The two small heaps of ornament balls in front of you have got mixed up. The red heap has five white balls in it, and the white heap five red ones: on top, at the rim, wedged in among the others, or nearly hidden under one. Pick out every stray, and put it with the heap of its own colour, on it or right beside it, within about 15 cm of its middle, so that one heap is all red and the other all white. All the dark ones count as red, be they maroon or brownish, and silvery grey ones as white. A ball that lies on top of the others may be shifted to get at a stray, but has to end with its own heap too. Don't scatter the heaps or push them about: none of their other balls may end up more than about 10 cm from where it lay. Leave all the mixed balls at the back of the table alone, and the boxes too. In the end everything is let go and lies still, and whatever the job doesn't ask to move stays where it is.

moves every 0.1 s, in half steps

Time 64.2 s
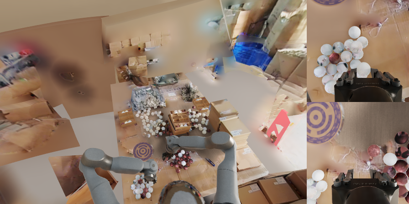C545 R519814384486599499595514526041e597688352 L489812337499600500600501490036e410690330

R520496518501500496500 L508502503
R525498519501500494500 L508504503
R527498521501500494500 L510506503
R525496519501500494500 L511504505
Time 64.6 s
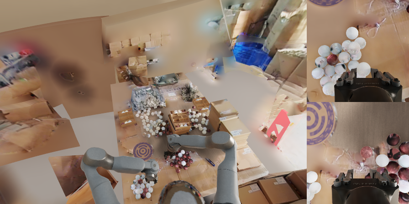C545 R524814386490599499596510526041e597687352 L490813337499600500599501490036e412691332

R520496518 L508504503
R516498518501500496500 L508504503
R518500518501500494500 L508506503
R518498518 L506506503500502500490
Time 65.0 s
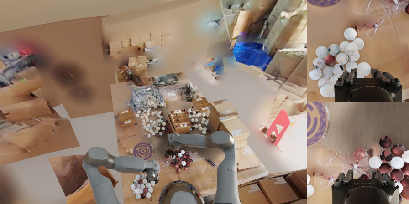C545 R528814389493600499596507526041e597686352 L492814338499600500599501489036e413691333

R516498514501500496500 L506506501
R516498514 L504506501
R514498512502500498500 L504506501
R512498513502500498500 L504506501
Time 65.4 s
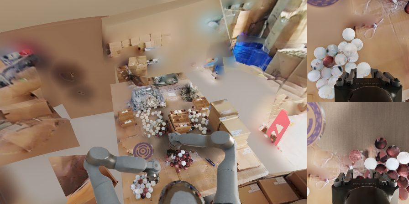C545 R531814391496600500596504526041e596686352 L493815338499600500599501489036e414692333

R511500511 L502506502
R511500511500500498500 L500504502
R509502509 L500504502
R507504507500502498500 L502506500
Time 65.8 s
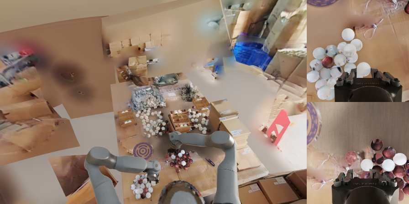C545 R533815393497600500597503526041e596686352 L493815338499600500599501489036e415693334

R507504505 L500506500
R507504505 L500504500
R507504505502498498500 L500504500
R507506505 L502506500
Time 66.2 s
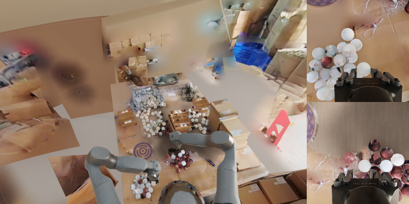C545 R535815394498600500597501526041e596686353 L493816338499600500599501489036e415693334

R507506505 L500506500
R507504505 L500504500
R507504505500500498500 L500504500e506492503
R507504505 L500506502e507492505
